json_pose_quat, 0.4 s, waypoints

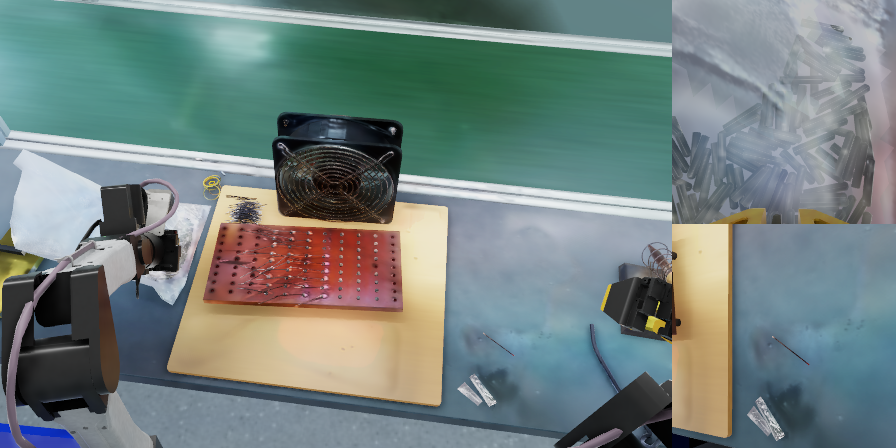R 279 -385 226, 47 46 -76, 0 -86 -52, 94. L 398 328 41, 56 5 -83, 8 -100 -1, 9. Camera -116 -44 968, 54 7 -84, 13 -99 0
{"right": {"position": [0.279, -0.385, 0.226], "rotation": [0.261, -0.935, 0.065, -0.231], "gripper": 0.094}, "left": {"position": [0.398, 0.328, 0.041], "rotation": [0.016, -0.955, -0.039, -0.293], "gripper": 0.009}}

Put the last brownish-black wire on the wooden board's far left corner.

{"right": {"rotation": [0.261, -0.935, 0.064, -0.232]}, "left": {"position": [0.393, 0.325, 0.032], "rotation": [0.009, -0.959, -0.032, -0.281], "gripper": 0.020}}
